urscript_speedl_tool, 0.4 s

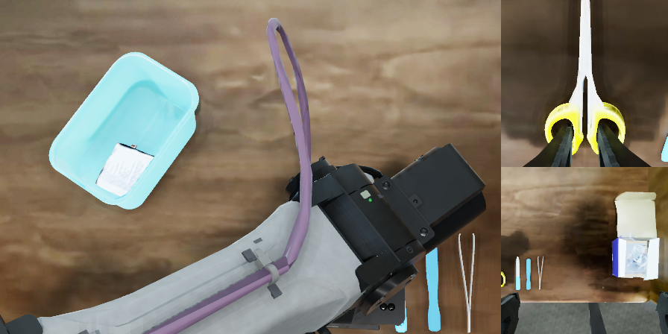R 261 391 121, 3 89 46, 100 -2 -3, 90. L 19 687 97, -3 100 0, 100 3 -4, 17. Camera 700, -8 95 31, 100 8 0

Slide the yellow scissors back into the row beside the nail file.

speedl(in_tool([0.000, 0.000, 0.000, 0.00, 0.00, 0.00]), a=5) # right
rq_move(0) # right
speedl(in_tool([0.000, 0.000, 0.002, 0.00, 0.00, 0.00]), a=5) # left
rq_move(220) # left
